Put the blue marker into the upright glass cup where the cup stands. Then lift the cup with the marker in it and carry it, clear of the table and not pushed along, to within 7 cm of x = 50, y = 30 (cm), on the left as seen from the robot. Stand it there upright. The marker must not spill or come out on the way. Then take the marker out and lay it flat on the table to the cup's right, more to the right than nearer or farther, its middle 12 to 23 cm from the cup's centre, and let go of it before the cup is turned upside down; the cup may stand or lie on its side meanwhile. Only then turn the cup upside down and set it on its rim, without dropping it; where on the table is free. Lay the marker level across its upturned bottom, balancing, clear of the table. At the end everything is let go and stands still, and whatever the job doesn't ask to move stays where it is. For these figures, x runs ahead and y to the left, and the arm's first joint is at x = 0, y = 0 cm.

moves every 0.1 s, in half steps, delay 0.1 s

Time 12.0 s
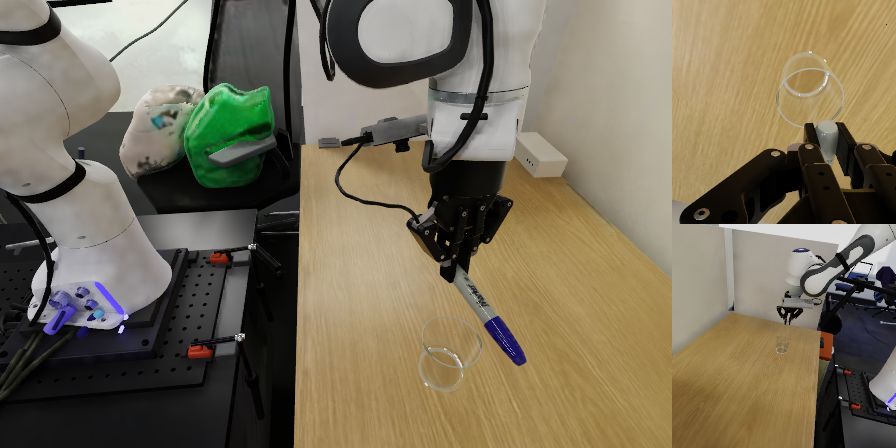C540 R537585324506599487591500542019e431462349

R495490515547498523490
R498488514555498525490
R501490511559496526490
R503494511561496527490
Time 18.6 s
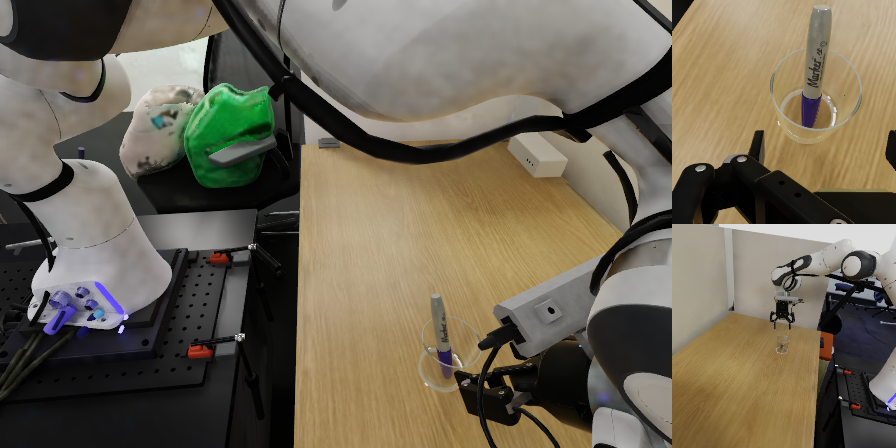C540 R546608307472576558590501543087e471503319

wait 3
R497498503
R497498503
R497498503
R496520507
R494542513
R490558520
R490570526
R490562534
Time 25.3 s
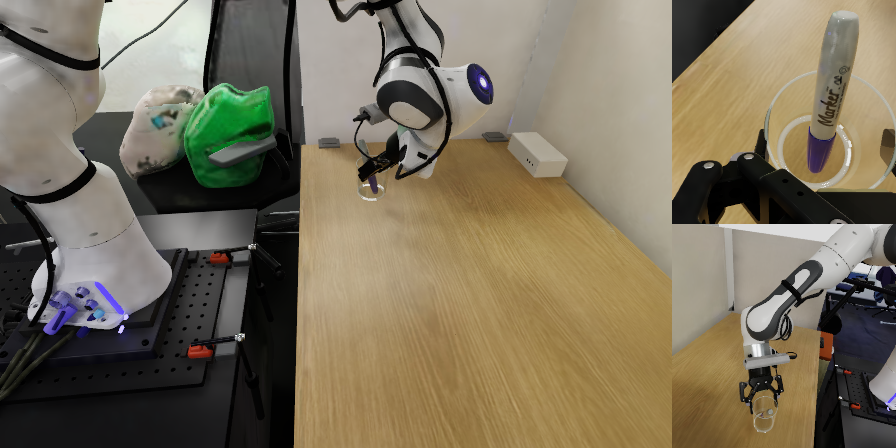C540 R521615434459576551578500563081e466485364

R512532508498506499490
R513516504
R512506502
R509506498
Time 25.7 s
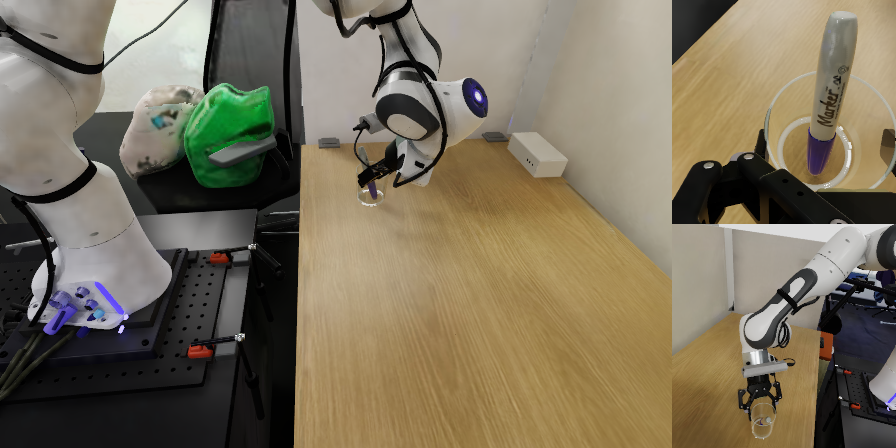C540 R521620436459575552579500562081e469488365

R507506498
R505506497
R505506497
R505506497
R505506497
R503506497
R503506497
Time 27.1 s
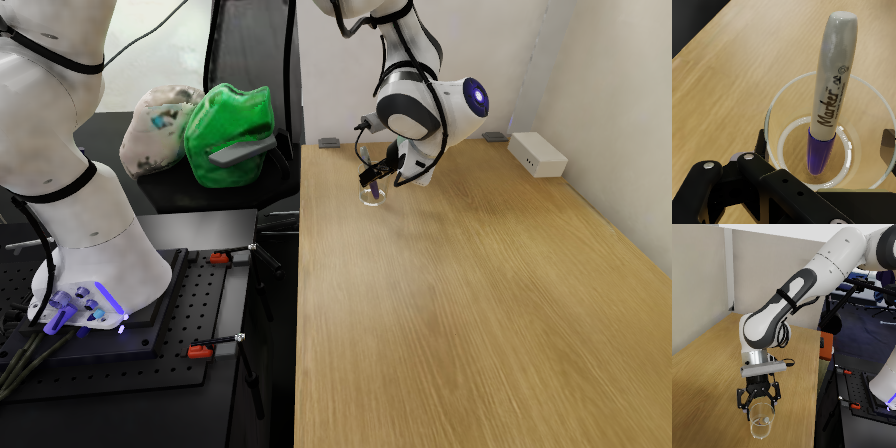C540 R522620436461576552580500560083e469489366

R495504496
R492496500
R494490500
R494490498
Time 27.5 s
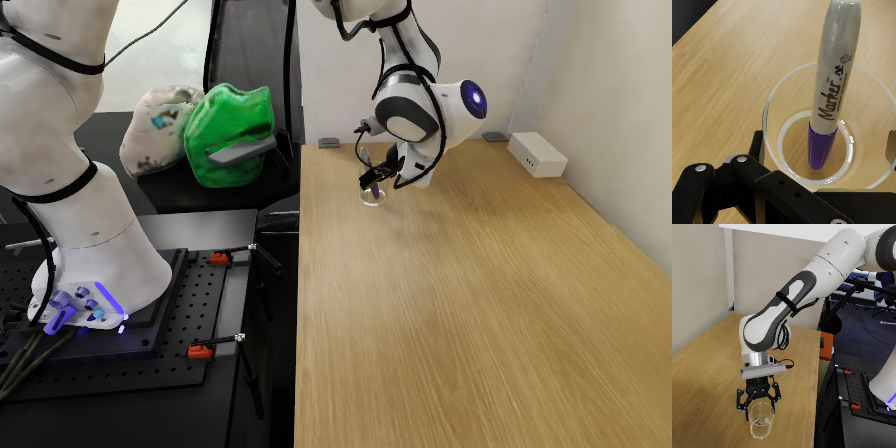C540 R523622436462577551580500560087e469489366

R494490498
R494490498
R494490498
R494490498
R504470487
R514452475
R527426458
R537408446
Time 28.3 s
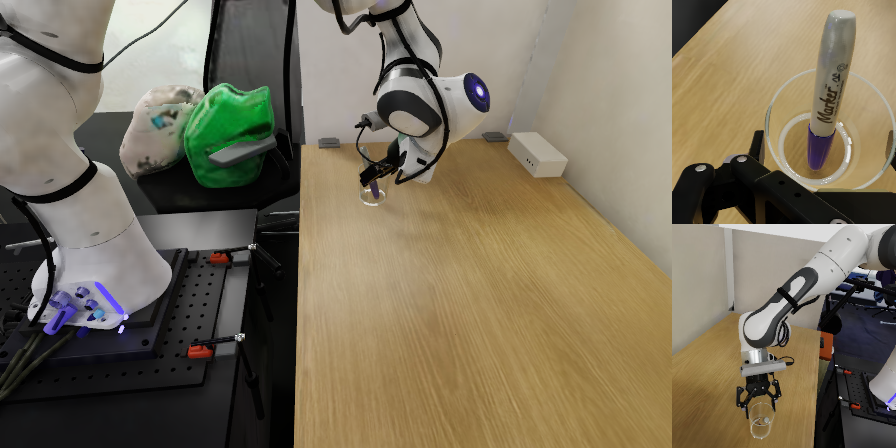C540 R523618435461577550579501561087e467487366

R514412481500504500483
R487424523499510498483
R456456564499512498470
R431482590499512498480
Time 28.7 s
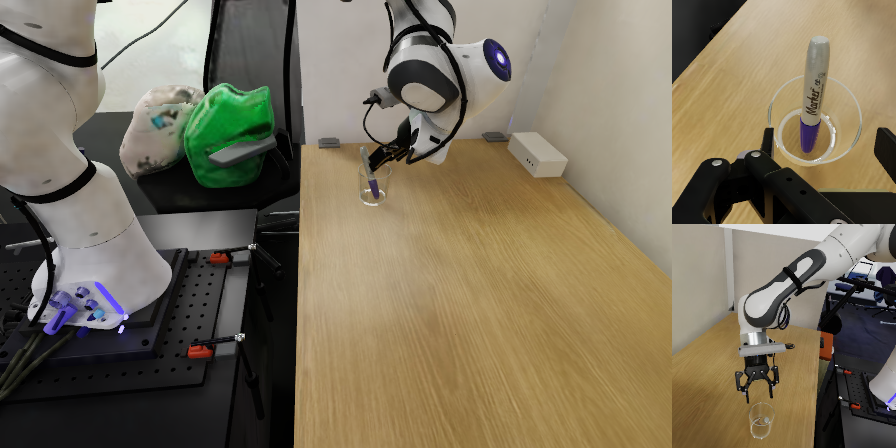C540 R526605433462577551581501559072e462481364

R438510581499510498475
R452530561499508498481
R478528533501508496491
R496520513501508496500
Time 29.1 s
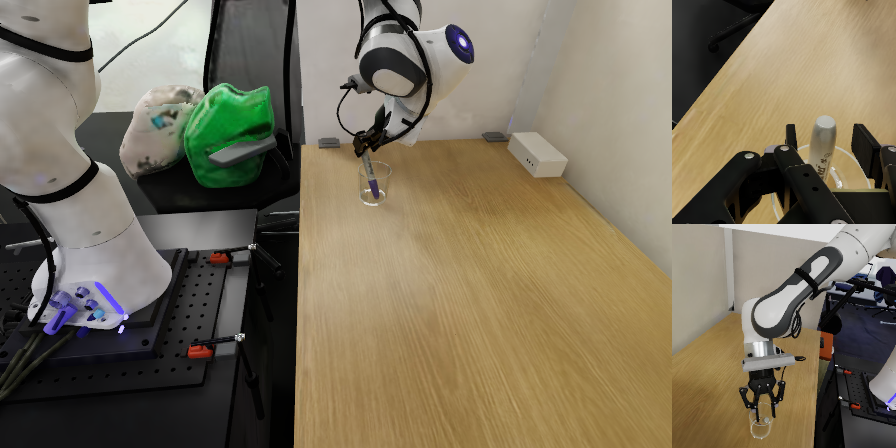C540 R516605444463578550582502558045e458478368

R507512504503508497500
R511506503503506497500
R511504505505506497500
R509504505504506499500
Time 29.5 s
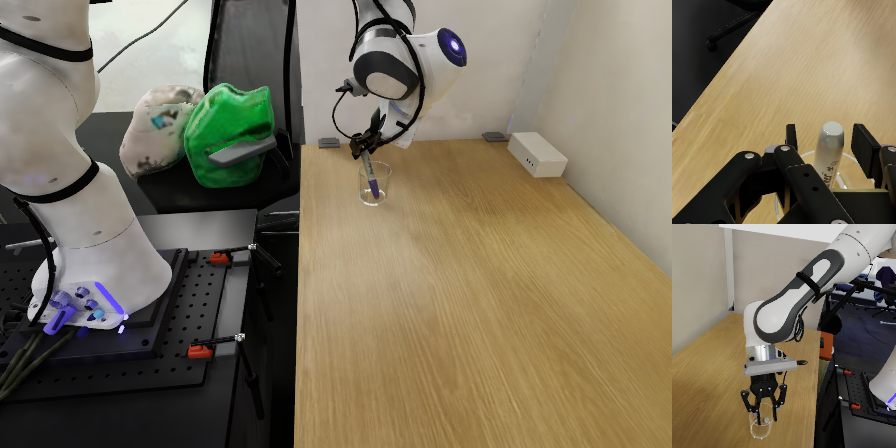C540 R515606445464579550583502556045e458478369

R507504504
R504504501
R504504501
R502504501
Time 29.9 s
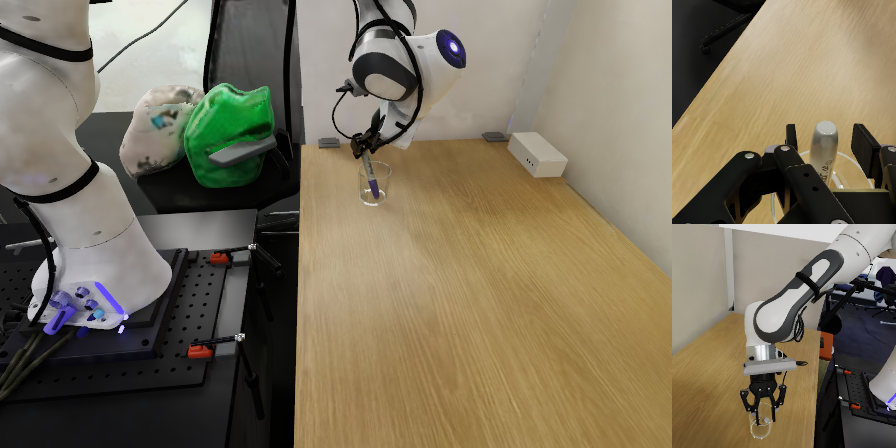C540 R516606445466578552584501554045e458478369

hold
R501504502
R501504502
R501502502
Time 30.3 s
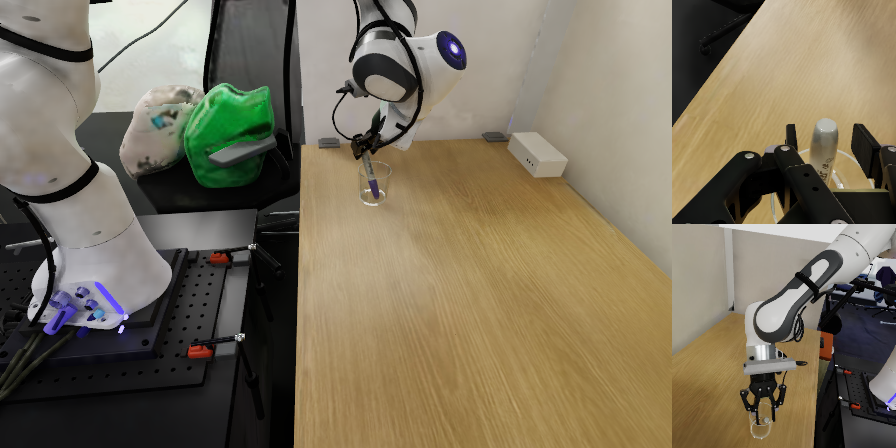C540 R516607445466578552584501554045e458478368

hold
hold
hold
hold
R501498502501500498460
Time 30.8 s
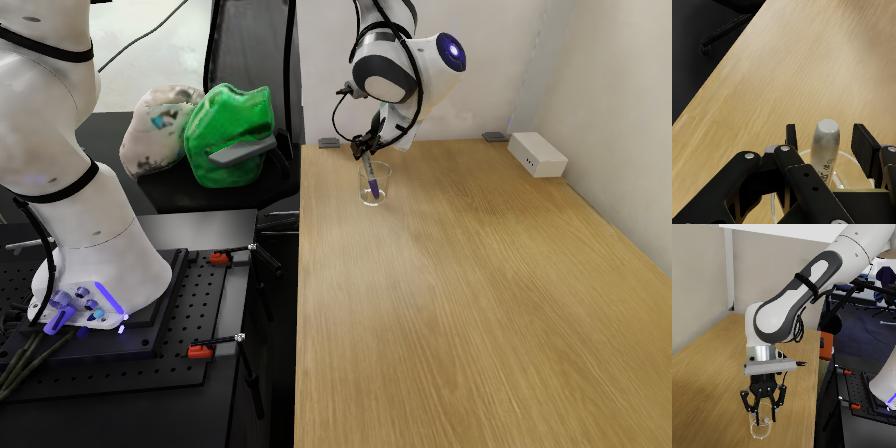C540 R516607445465578552584501555045e458478368

R501498502501500498460
R501498502500500500460
R500500500500500500467
R500500500500500500476
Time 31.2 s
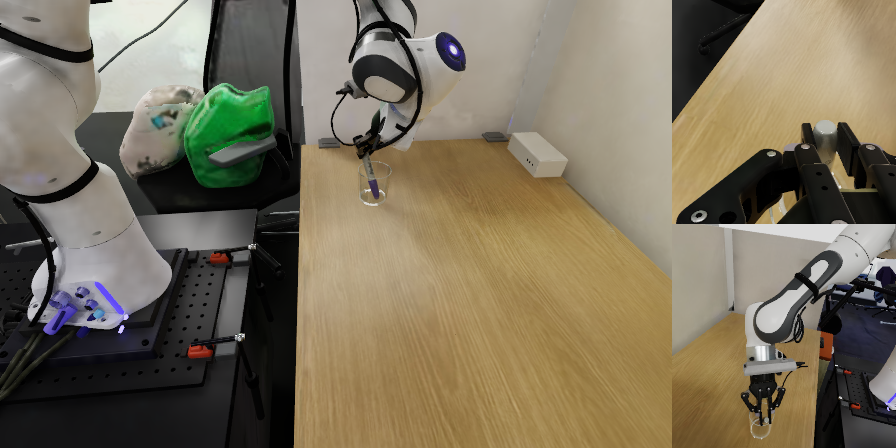C540 R516607445466578552584500555021e458478368

R500500500500500500481
R500500500500500500481
R500500500500500500481
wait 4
R500476500
R500452500
R490416512493500496490
R477384522487500494490
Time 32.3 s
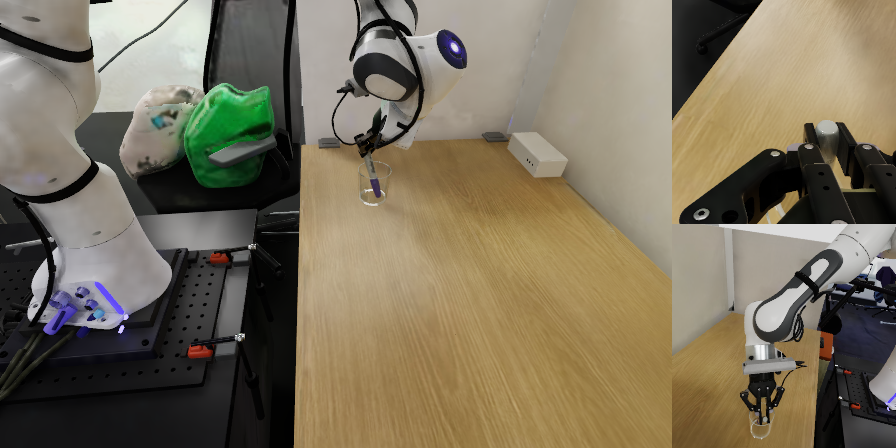C540 R517605446467578553584499555019e457477368

R463364524476500491490
R452360519467500486490
R461416455454498478490
R474474392446498471490
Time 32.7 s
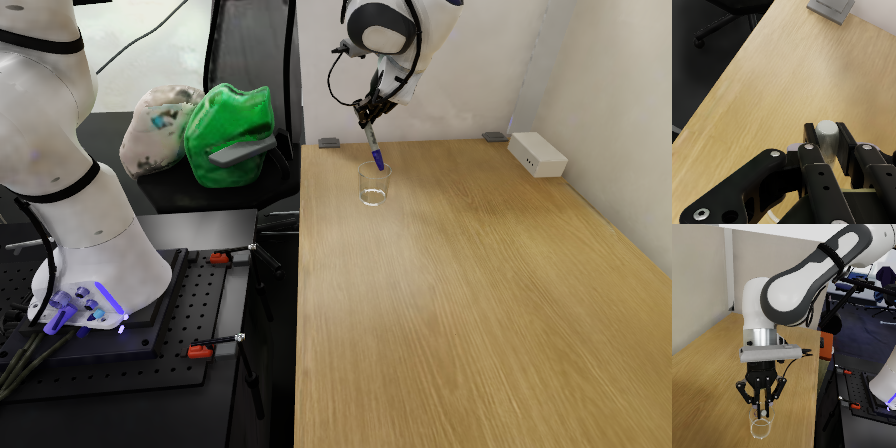C540 R516588452472584546583497556019e448471369

R489528336441498468490
R503554311441500466490
R505564311444500464490
R504562320445498462490
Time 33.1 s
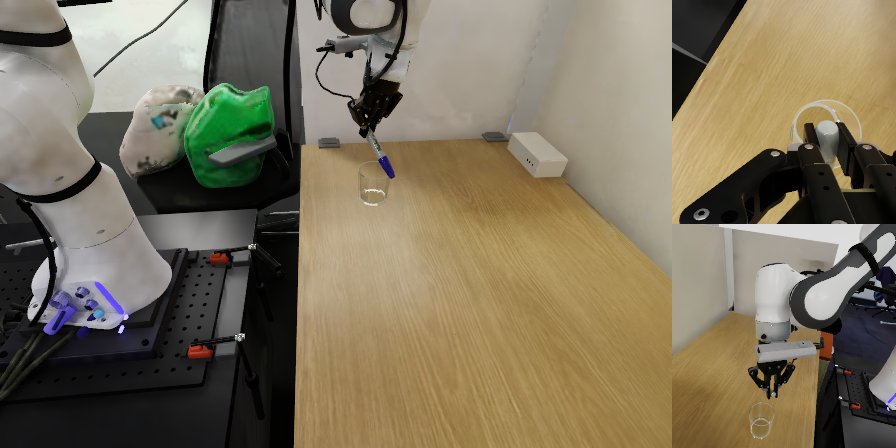C540 R517590432485597521581500559019e438466368

R500574341447498461490
R498584361450498460490
R493604400455500463490
R492620429462500468490
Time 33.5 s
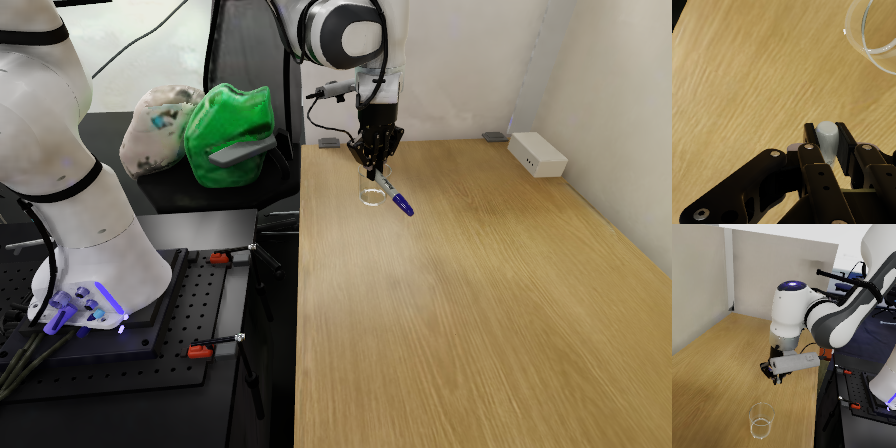C540 R520603407504600493579501561019e438466367

R492630464468500474490
R496636486475502478490
R501612498482502484490
R510586503487502488490
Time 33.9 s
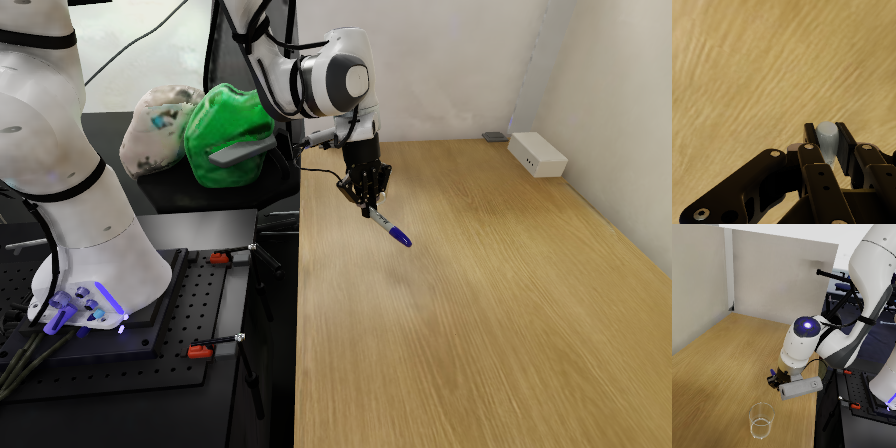C540 R517622400516596477579501561019e445470372

R519558506493502489490
R522540504495500490490
R518522501496500493490
R515510500498500493490
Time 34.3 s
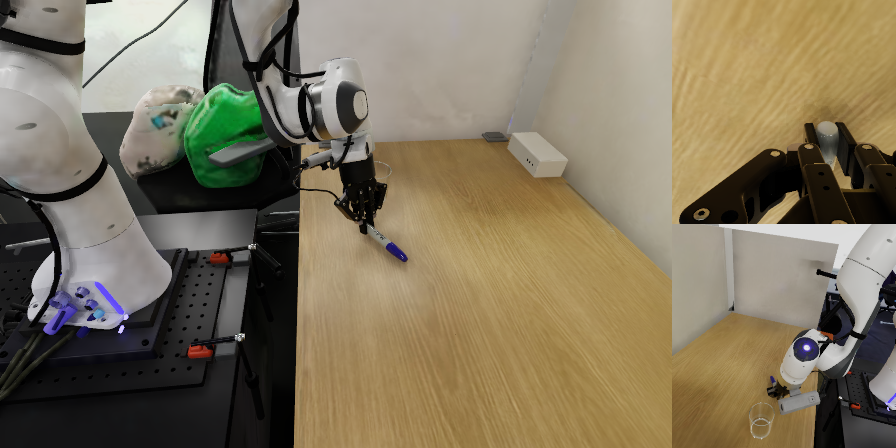C540 R517632400518595474579502561019e452476378

R512502502498500493490
R510500501498500493490
R508500502
R508500502
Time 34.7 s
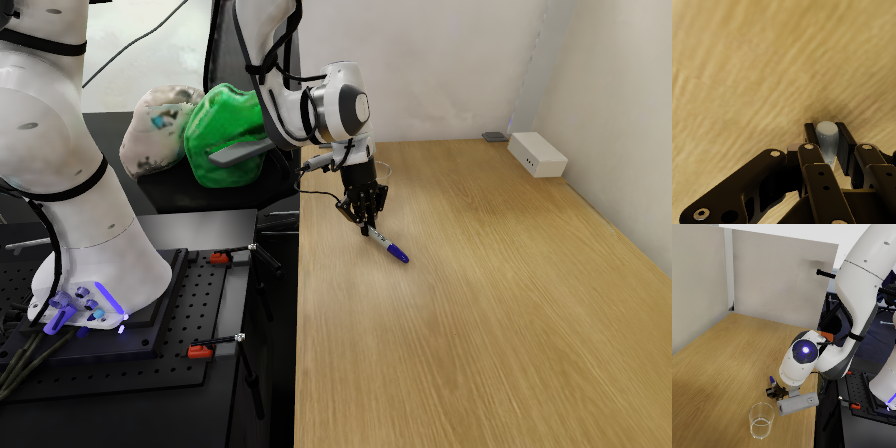C540 R518633400519594473580502560019e453477379

R508500502
R506500502
hold
hold
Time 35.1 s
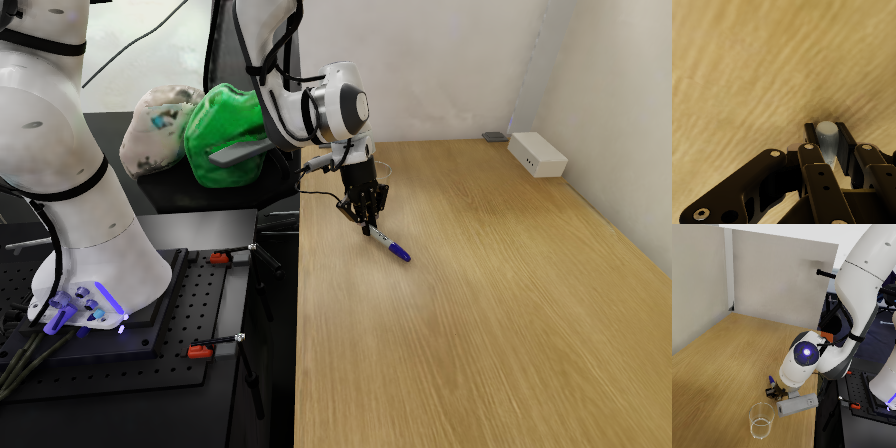C540 R519633400521594472580500561019e453478380

hold
hold
hold
R498498499502500501521
R498498499502500501521
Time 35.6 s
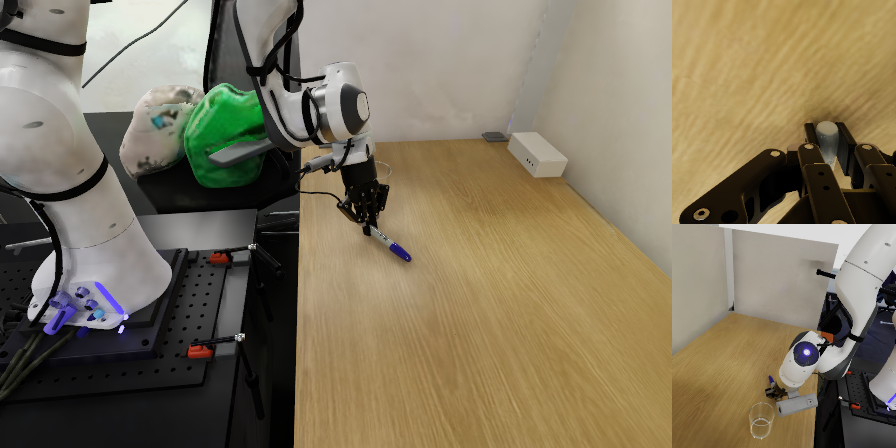C540 R519633400521594472580500561019e453478380

R498498499500500500521
R499500498499500502513
hold
hold
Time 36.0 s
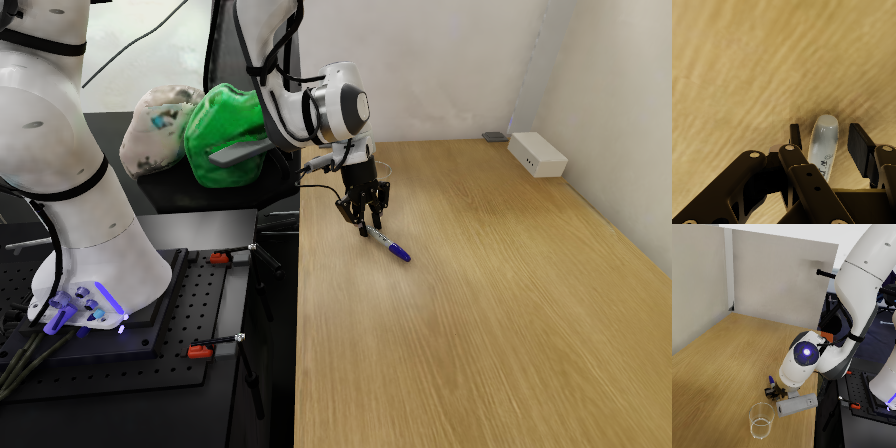C540 R519633400521594473580500561040e453478380

hold
hold
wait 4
R496474501503498503500
R496448501507498506500
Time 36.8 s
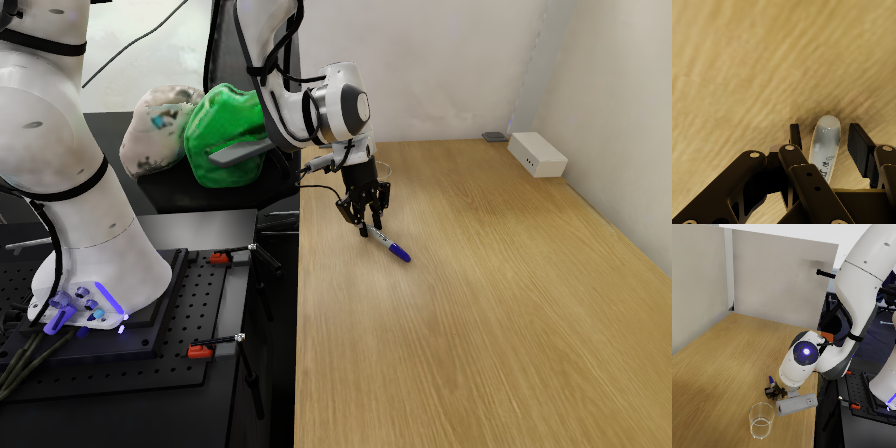C540 R519633400521594473580500560040e452477379

R495418503522500517500
R495420496522500517500
R492406491531498522500
R485426487524498518500
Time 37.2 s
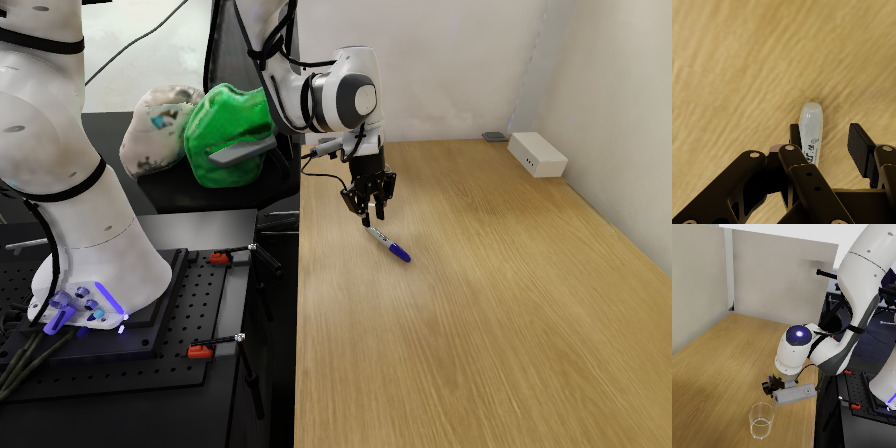C540 R521626402513598482580500560040e451474373

R485426500532496524504
R488424513541496531500
R500428535551496538514
R517434549554496541510
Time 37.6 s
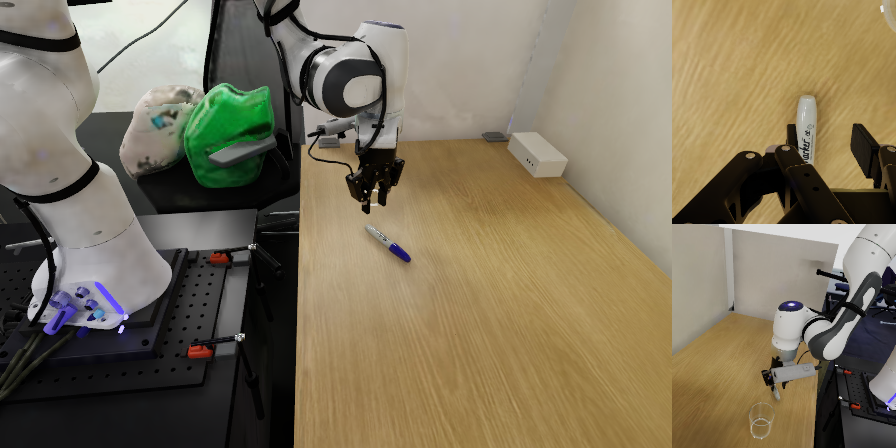C540 R520616403498600502580501560045e447470364

R533450571558496543521
R543468586560498543513
R552488599560498543525
R557502603561500546516
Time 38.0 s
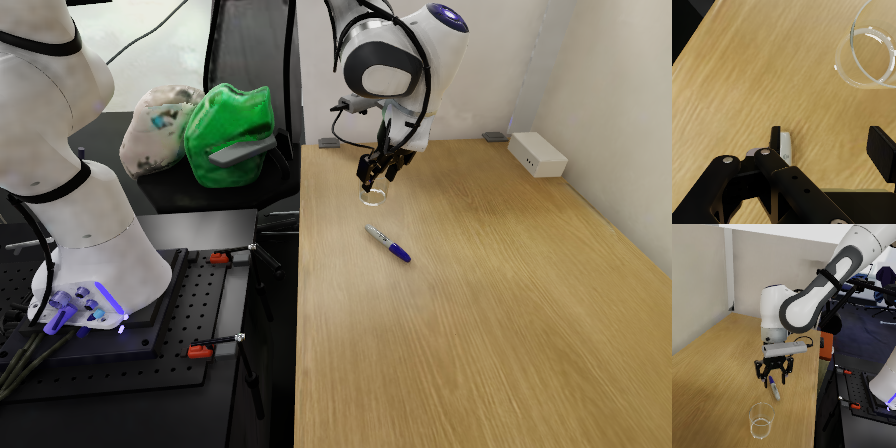C540 R522607412477593530580500561067e451472358

R553510589550500540519
R549512573542500534512
R536510546525500520500
R524506530515500513500
